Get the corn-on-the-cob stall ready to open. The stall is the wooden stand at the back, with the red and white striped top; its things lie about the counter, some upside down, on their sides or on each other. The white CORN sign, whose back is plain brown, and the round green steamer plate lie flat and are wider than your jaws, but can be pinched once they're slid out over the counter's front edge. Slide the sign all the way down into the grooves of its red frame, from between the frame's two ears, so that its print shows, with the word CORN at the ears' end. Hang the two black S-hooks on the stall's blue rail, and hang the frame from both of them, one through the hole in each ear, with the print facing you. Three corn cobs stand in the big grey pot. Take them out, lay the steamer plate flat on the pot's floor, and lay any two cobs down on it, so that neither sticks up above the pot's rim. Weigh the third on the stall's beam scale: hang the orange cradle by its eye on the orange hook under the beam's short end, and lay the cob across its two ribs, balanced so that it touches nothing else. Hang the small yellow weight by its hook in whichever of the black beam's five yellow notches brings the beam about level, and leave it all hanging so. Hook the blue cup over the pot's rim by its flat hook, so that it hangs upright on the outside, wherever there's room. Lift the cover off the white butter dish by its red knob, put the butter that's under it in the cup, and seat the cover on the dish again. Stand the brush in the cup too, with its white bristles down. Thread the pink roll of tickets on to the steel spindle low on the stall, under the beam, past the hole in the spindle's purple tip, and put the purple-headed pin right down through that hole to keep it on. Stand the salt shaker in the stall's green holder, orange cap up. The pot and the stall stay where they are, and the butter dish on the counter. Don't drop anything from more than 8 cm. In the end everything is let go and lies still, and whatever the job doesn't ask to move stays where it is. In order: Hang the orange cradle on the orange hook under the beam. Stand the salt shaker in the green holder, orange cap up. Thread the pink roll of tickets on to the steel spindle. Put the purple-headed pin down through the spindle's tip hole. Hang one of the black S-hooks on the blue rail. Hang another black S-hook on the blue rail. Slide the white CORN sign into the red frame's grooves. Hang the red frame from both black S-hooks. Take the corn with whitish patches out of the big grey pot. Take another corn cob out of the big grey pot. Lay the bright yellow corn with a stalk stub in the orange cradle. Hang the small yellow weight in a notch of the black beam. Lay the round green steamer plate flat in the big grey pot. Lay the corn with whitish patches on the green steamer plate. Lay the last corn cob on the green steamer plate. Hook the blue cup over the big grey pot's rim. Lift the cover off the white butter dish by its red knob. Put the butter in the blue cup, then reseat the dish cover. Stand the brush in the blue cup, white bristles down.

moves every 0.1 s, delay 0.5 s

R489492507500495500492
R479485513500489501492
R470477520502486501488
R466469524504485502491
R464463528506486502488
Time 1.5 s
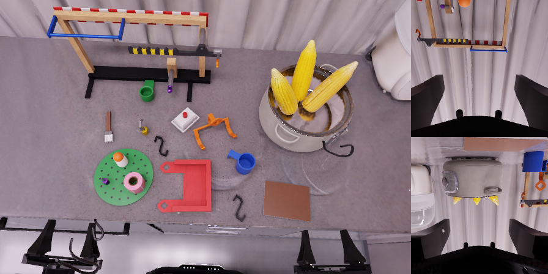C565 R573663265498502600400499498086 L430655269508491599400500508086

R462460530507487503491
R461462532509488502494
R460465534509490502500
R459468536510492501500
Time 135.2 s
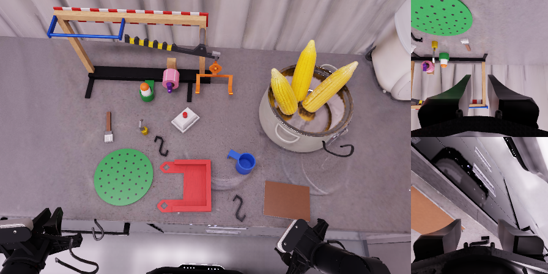C565 R555682260467590527436500423053 L422651275494555583400498494019

R504499507502475497500
R503499505502475498500
R502499503501475500500
R501500502501475501500
R500504501500478503500
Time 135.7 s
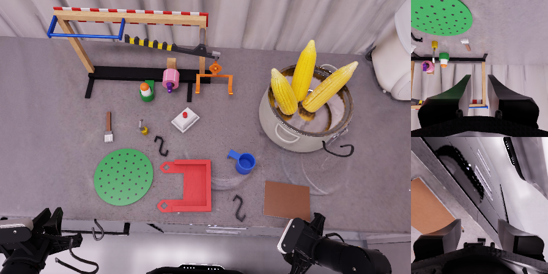C565 R556682262466592522451503413053 L422651275494555583400498494019

R499508501498481504500
R498512499496488505500
R497514498496493504500
R496512497497497504500
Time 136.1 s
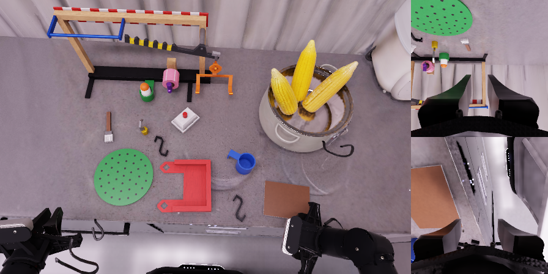C565 R558682265465593515477507403053 L422651275494555583400498494019

R496511496497498504500
R496510495497499503500
R496509494497499503500
R496506494497500503500
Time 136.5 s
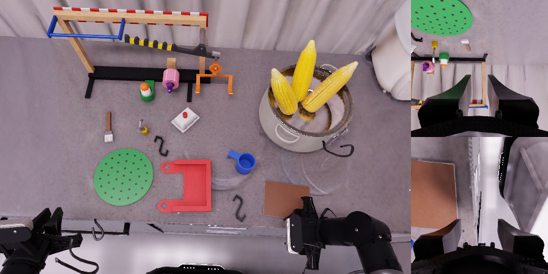C565 R559686267461592505496504400053 L422651275494555583400498494019

R496506494498500503500
R496506494498500502500
R496505493
R496503493
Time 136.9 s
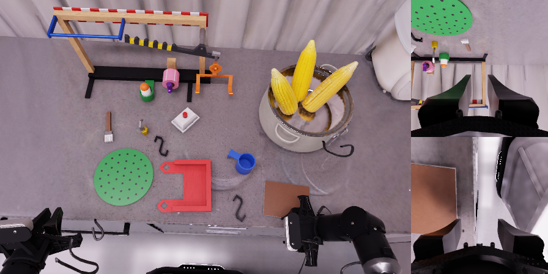C565 R559690268460592502499502400053 L422651275494555583400498494019

R496503492498500502500
R496503492498500502500
R496503492498500502500
R497503491497500502500
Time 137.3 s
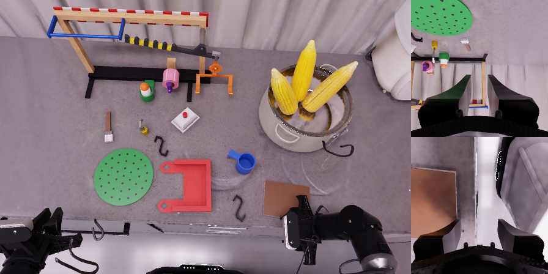C565 R559692268460591502499502400053 L422651275494555583400498494019

R497503491497500502500
R497502491497500502500
R497502491497500502500
R497503491497500502460
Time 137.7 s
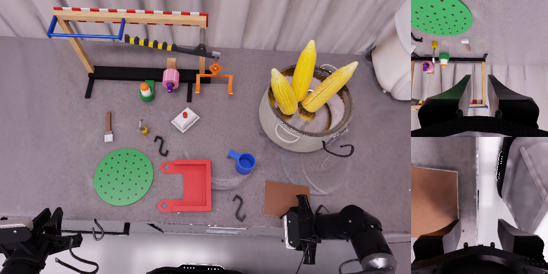C565 R559692269459591503498503400053 L422651275494555583400498494019

R498502491497499501460
R498502491497499501462
R499500495498499501481
R499500495
R500498499
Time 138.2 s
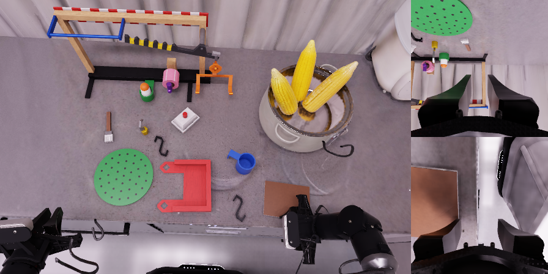C565 R558692269458591503498503400039 L422651275494555583400498494019

R500497502
R501498502
R501498503
R501498503
